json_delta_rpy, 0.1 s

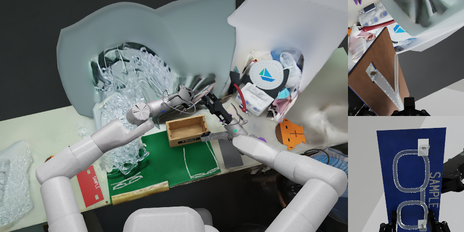R 554 -167 305, 67 62 41, -72 43 54, 46. L 570 -121 312, 46 -83 -31, 87 34 36, 0. Camera 73 -12 1133, 44 -2 -90, -6 -100 -1

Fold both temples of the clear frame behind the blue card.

{"right": {"grip": 0.01}, "left": {"position": {"x": -0.8, "y": -0.7, "z": -1.4}}}
